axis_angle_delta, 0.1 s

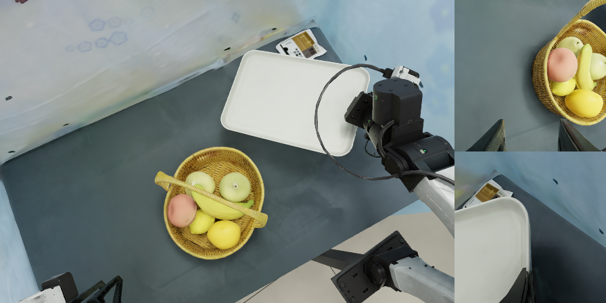R 345 -381 198, 56 -49 -67, -77 -61 -20, 3. L 312 260 223, 48 -50 -72, -25 -86 44, 40. Camera 275 23 841, 20 -13 -97, -55 -84 0

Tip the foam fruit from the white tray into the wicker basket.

right position: -1.6 -0.3 -6.7; rotation: 0.32 -0.71 -0.63 19.5; gripper: 0.0
left position: 0.0 0.0 0.0; rotation: 0.21 -0.92 -0.33 0.1; gripper: 4.0
